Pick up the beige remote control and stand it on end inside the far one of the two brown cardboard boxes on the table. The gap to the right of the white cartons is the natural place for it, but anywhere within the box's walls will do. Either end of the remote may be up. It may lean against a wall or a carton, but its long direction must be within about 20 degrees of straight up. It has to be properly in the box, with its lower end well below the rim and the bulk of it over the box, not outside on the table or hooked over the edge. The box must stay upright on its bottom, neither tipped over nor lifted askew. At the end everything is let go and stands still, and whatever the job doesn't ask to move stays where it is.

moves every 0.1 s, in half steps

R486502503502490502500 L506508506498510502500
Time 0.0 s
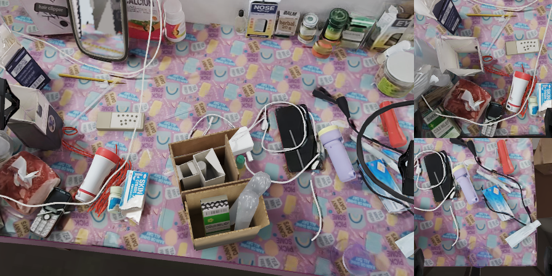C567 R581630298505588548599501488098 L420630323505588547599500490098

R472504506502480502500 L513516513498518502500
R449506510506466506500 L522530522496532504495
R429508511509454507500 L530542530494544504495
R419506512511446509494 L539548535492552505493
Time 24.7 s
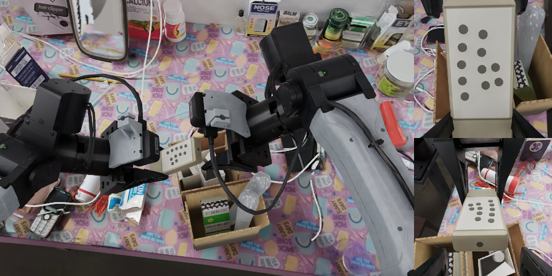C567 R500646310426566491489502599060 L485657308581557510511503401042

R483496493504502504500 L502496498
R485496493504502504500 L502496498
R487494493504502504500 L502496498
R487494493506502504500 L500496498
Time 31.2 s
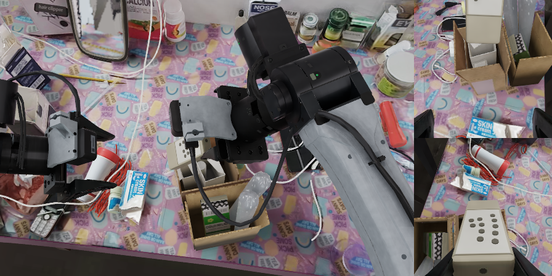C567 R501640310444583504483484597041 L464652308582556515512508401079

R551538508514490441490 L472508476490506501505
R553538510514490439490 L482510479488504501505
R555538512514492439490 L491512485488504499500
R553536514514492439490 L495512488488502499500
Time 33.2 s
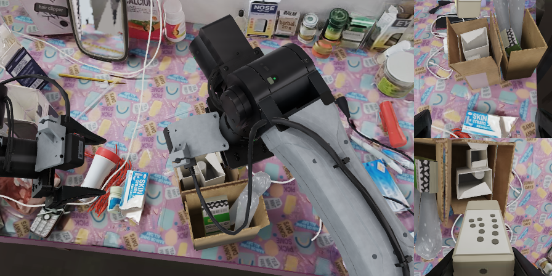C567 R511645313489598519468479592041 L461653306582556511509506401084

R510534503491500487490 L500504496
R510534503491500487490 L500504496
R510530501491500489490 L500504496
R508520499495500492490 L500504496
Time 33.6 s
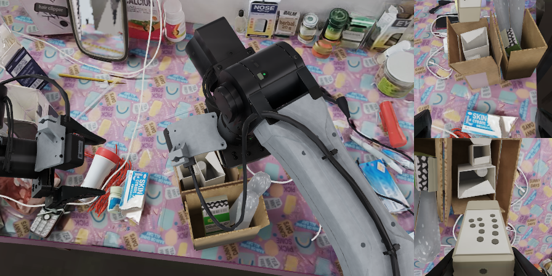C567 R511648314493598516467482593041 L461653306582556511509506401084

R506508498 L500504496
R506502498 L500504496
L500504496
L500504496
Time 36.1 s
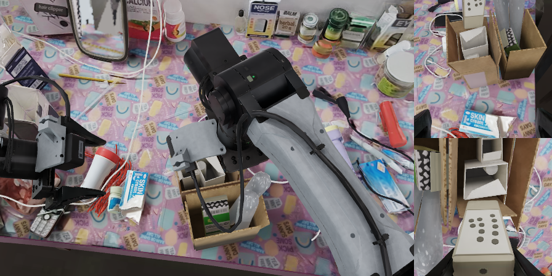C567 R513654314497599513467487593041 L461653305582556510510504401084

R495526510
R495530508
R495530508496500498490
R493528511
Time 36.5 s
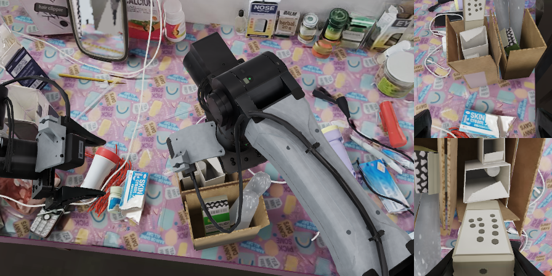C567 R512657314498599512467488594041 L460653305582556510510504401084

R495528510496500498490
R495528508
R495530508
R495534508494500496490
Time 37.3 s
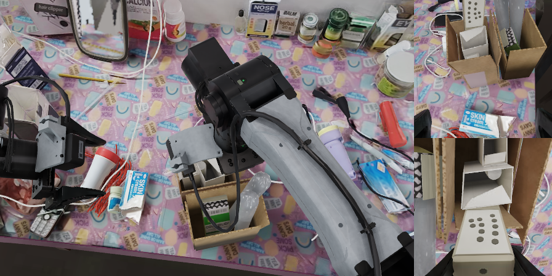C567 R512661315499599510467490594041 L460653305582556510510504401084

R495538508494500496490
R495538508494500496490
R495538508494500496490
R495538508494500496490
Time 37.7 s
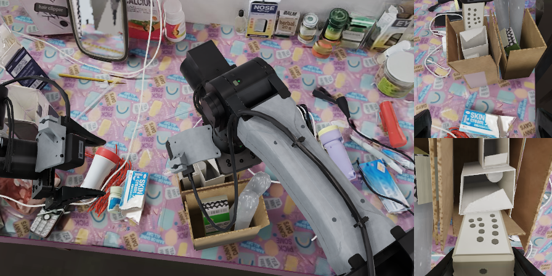C567 R512664315500600509467491594041 L460653305582556510510504401084

R496540506494500496490
R496540506494500496490
R496540506494500496490
R497534508494500498490
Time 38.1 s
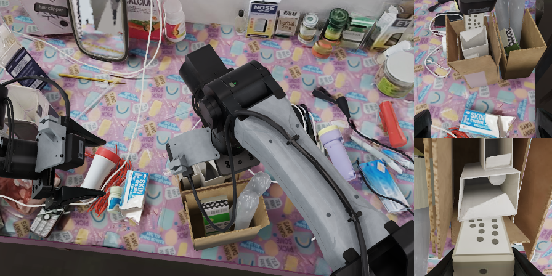C567 R512667315500600508467493594041 L460653305582556510510504401084

R497534508494500496490
R496534506494500496490
R496538504492500497490
R496540504492500497490
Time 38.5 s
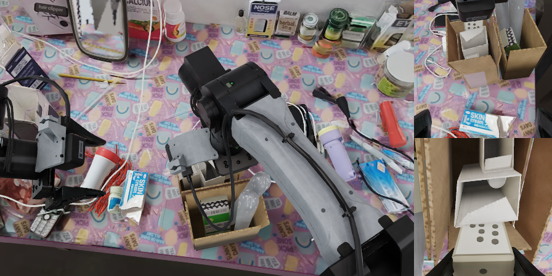C567 R511669316501600507467494594041 L460653305582556510510504401084

R496540504492500497490
R496540504492500497490
R498540504492500497490
R498540504492500497490
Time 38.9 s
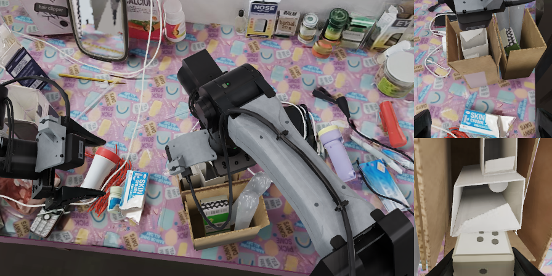C567 R511672316502600505466495594041 L460653305582556510510504401084

R496540504492500497490
R496540504494500496490
R496540502494500496490
R498540502492500497490
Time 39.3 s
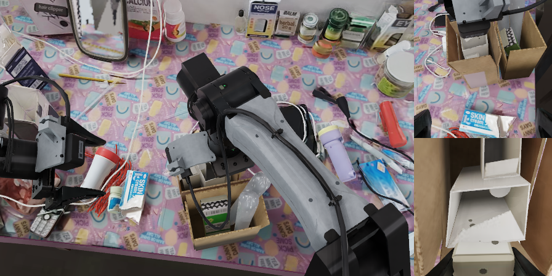C567 R511675316502600504466497594041 L460653305582556510510504401084

R498540504492500497490
R498536504492500497490
R498530502494500498490
R500524500494500498490
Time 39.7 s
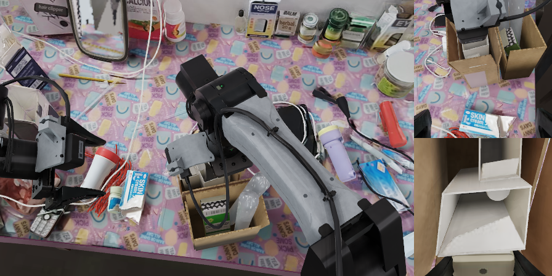C567 R511677317503600504466498594041 L460653305582556510510504401084

R500522500494500498490
R500520500494500498490
R498520498494500498490
R498520498494500498490
R498520498494500498490
R500520500494500498490
R500520500494500498490
R500518498
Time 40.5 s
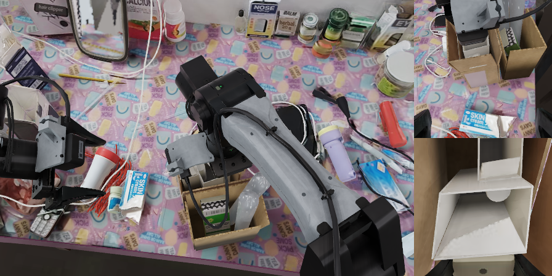C567 R511678317503600503466498594041 L460653305582556510510504401084

R498516498
R498516498
R498516498
R500514498
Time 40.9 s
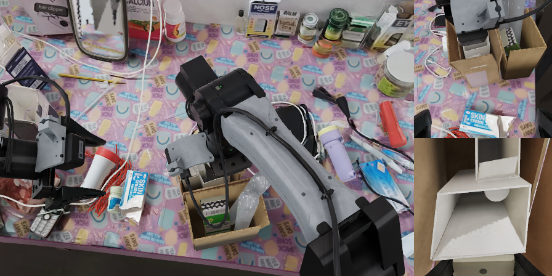C567 R510678317503600503466498594041 L460653305582556510510504401084

R500514498
R500516498
R500516498
R500516498
R498514498
R498514498
R498514498
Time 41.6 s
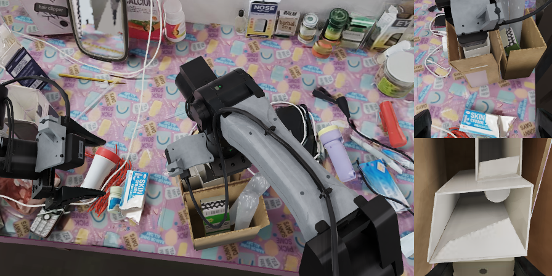C567 R510679317503600503466499594041 L460653305582556510510504401084

R500510498
R500508498
R498508498
R498508498
R498508498496500500514
R500508498496500500513
R498508498496500498512
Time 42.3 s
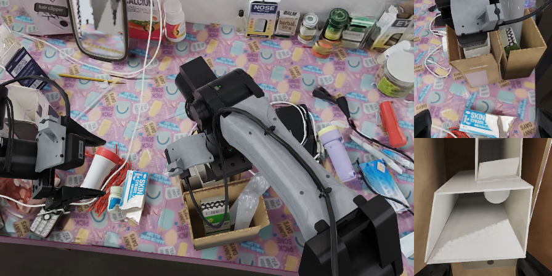C567 R510679317503600502466499594053 L460653305582556510510504401084

R498508498
R500508498
R500508498
R500486498498502502500
R500466498500504504500
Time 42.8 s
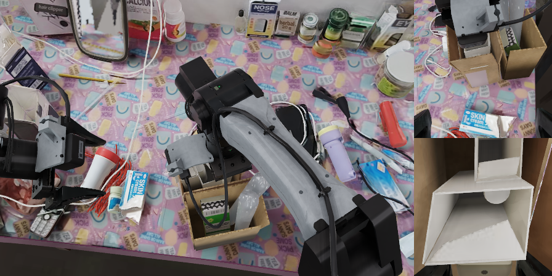C567 R510679317504600502466499594053 L460653305582556510510504401084

R512434497499506516500
R524404496498508526500
R544388493493506539506
R559376488492502549506
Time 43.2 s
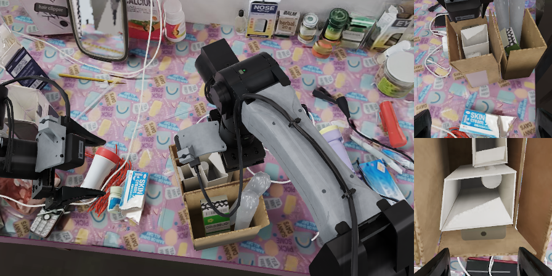C567 R515670318493600500471498596057 L460653305582556510510504401084

R541404481493498539500
R514438477494494525500
R488466477495492514500
R478478480497492510500
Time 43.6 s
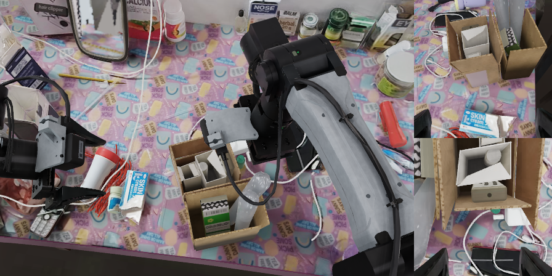C567 R521663318482598497472498596058 L460653305582556510510504401084

R485480487499494508500
R487480491501496508500
R489480493500496506500
R490480495502498506500
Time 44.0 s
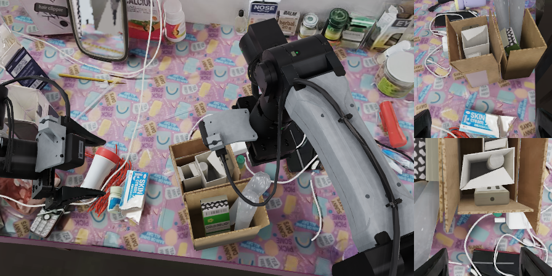C567 R520663317482598496471498596058 L460653305582556510510504401084

R490480495502498506500
R490482495502498506500
R490482495502498506500
R490482495502498506500
R490482495502498506500
R490482495502498506500
R492482495
R494482496
R498484496
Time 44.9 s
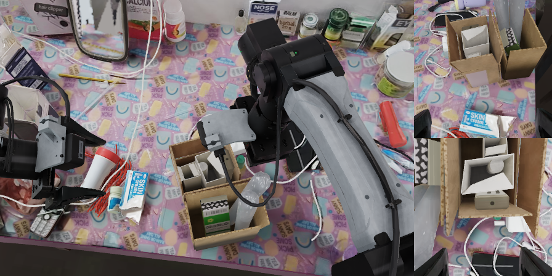C567 R519662317480598496470498596058 L460653305582556510510504401084

R500486498
R500486498
R500486498
R500486498
R500488498
R500488498
R500490498
R500490498
R500490498
R500490498
R500490498
R500490498
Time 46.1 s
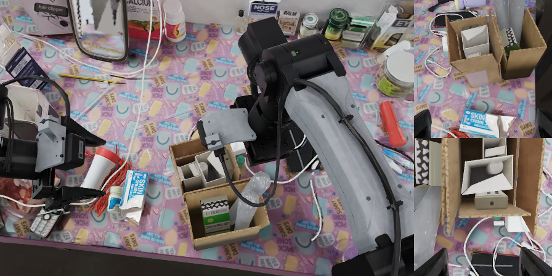C567 R519661317480598496470497595058 L460653305582556510510504401084

R500492498
R500494498
R500496498
R500496498
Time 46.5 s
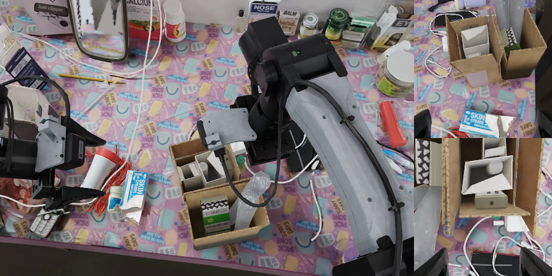C567 R519661317479598497470497595058 L460653305582556510510504401084

R500496498
R500496498
hold
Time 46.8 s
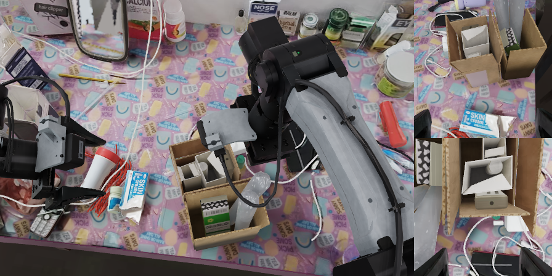C567 R519661316479598497470497595058 L460653305582556510510504401084

done
